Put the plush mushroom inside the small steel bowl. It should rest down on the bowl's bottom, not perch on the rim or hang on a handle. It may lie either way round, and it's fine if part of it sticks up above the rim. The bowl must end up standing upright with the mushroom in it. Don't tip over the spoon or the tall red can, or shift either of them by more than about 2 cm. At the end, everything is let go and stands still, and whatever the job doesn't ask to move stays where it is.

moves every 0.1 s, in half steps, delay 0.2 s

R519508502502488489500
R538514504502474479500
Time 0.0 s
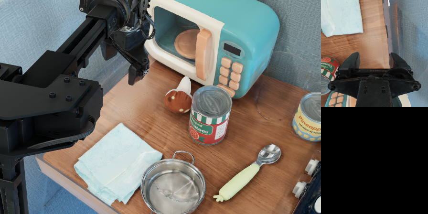C552 R482625363489599513434483573056

R556522512503470475500
R563530517503472475500
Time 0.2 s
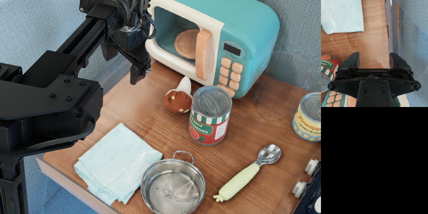C552 R485626364494599514426486566056

R550522514500484484500
R546522512501486485500
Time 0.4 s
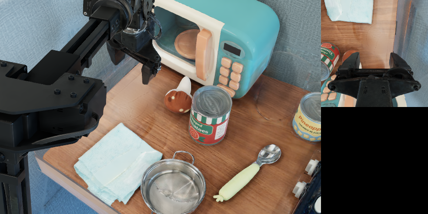C552 R490629366501599515418492557056

R547522516502482483500
R544524515501484485500
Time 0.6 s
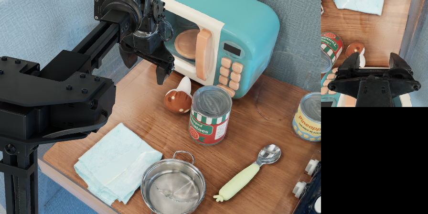C552 R494631367505599515415496553056

R528516508500492492500
R522516507500492492500
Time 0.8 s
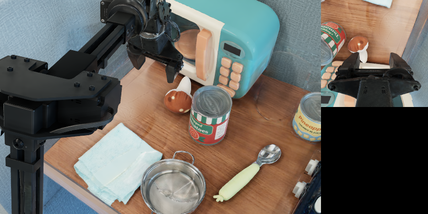C552 R498633368509598516412500547056

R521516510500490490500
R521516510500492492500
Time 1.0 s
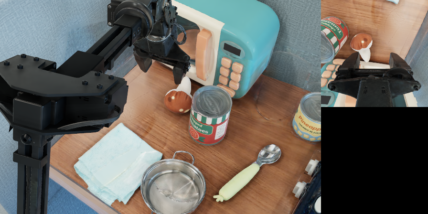C552 R500634369510598517411502545056

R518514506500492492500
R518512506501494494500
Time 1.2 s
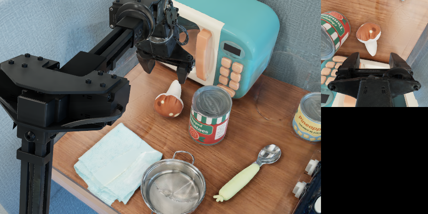C552 R501636370512598517409504542056

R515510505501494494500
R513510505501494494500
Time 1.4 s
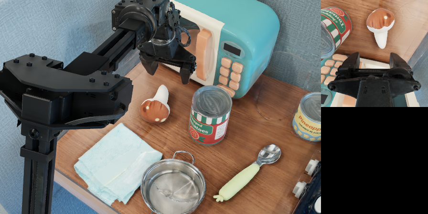C552 R503638371514597518408506540056

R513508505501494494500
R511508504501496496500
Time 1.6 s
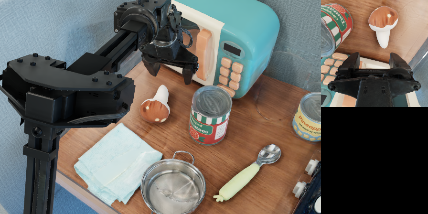C552 R504639371516597519408508538056

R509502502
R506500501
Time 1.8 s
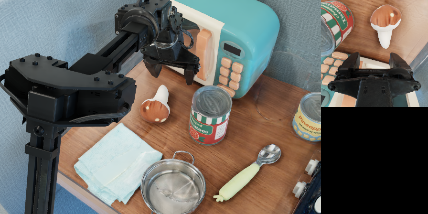C552 R504639372516597519407508537056

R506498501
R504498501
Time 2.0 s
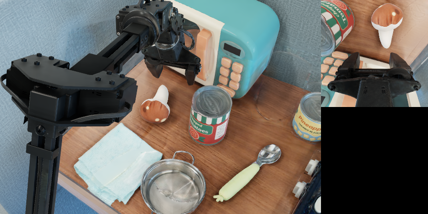C552 R505639372516597519407508537056

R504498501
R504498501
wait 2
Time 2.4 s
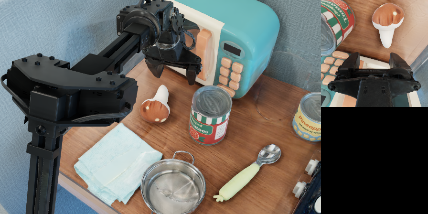C552 R505639372517597519407509537056

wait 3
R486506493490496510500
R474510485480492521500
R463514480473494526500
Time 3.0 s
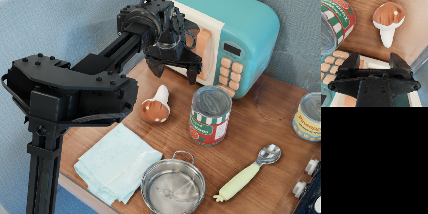C552 R505639372517597519406509534056

R454518475473494528500
R470532484483496518500
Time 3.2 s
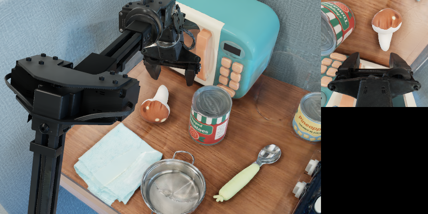C552 R501641369506600508405503531056

R485542495495498507500
R492544500
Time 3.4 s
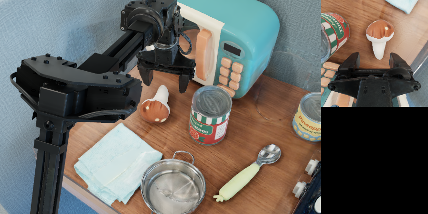C552 R499642367501600503405500530056

R491542498
R489538496497502505486
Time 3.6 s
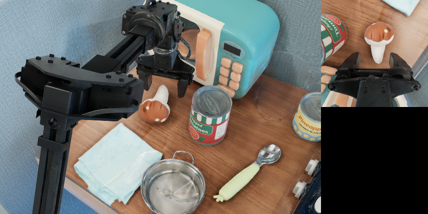C552 R500647368502600504404500530056

R491530496497502503486
R491518498497500503460
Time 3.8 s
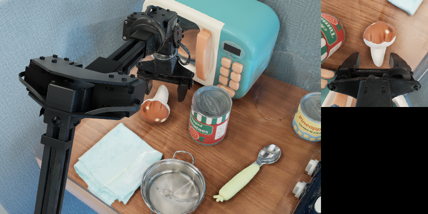C552 R499649368501600504404500530051

R491510496497500503460
R491506496498502502469
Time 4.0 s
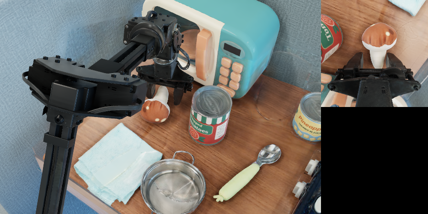C552 R499651368501600503404500530031

R491504498498500502483
R493502497498500502483
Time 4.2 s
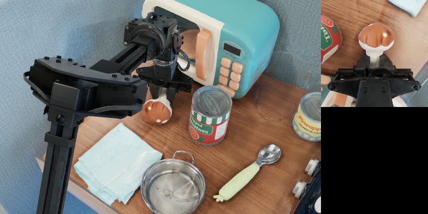C552 R499651368501600503404500530018

R493502497498502502483
R493480497
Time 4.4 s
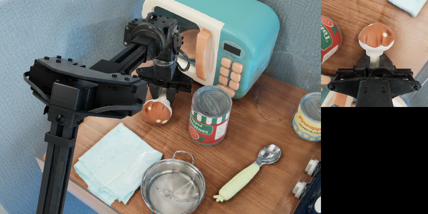C552 R499651368501600503404500530018

R496458499
R498466498
R498480502
R501486504
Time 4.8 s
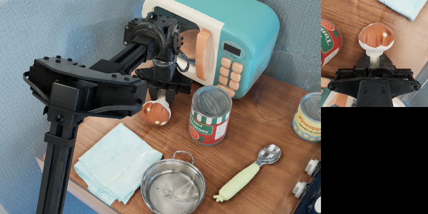C552 R499650366500600500405500530018

R498488502
R498488502
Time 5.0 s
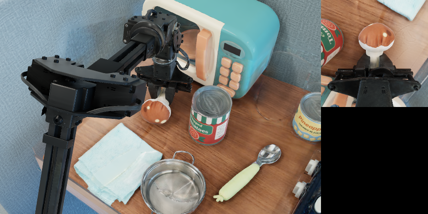C552 R499650366500600500405500530018

R498490502
R500492502
R500494502
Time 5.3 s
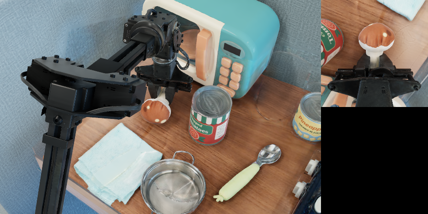C552 R499649366500600501405500530018

R502496502
hold
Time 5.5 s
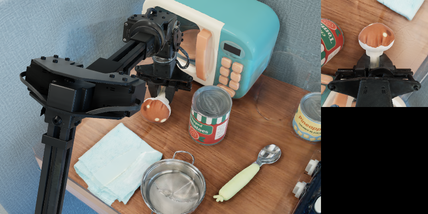C552 R499649366500600501405500530018

hold
hold
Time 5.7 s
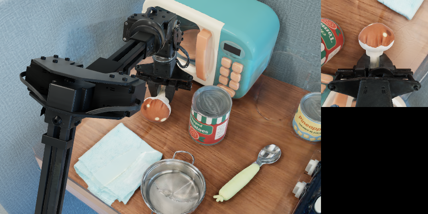C552 R499648367500600501405499530018

R489480476
R476460454
R478452439
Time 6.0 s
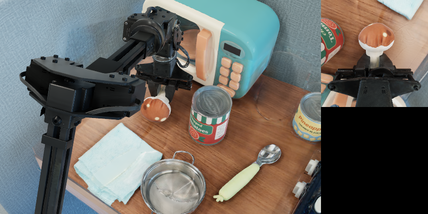C552 R498646364499600500405499530018

R486460436
R489470441
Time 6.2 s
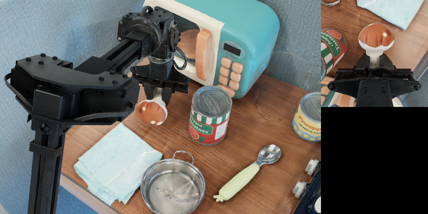C552 R496642359499600500405499530018

R498478437
R503486432
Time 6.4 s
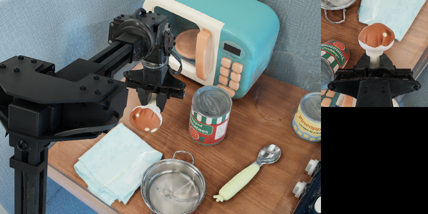C552 R493639352499600500405499530018

R510490432
R518494433
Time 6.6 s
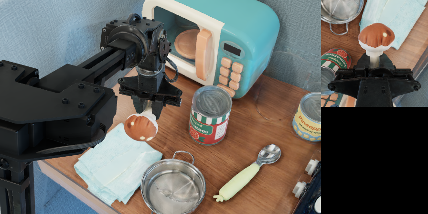C552 R493638345499600500404499529018

R524500431
R523504436
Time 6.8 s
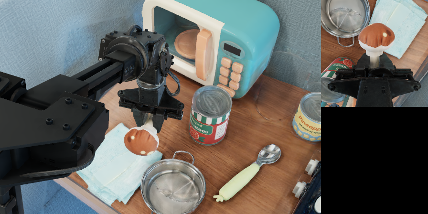C552 R494638339499600500404498529018

R517504457
R522506469
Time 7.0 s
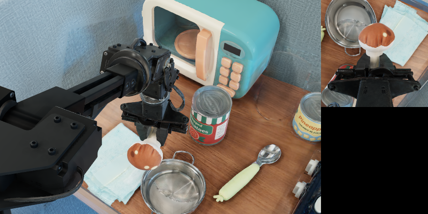C552 R496638333498600500405498530018

R523512472
R522512471
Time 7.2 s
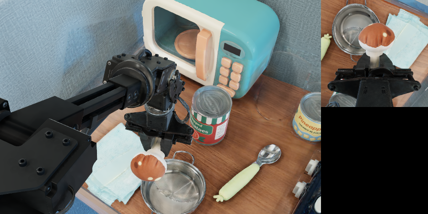C552 R497638332499600501404498529018

R519510475
R518510480
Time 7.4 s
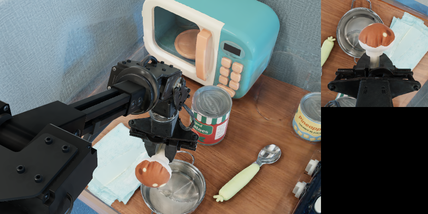C552 R498639329498600501405498530018

R514510480
R513508483
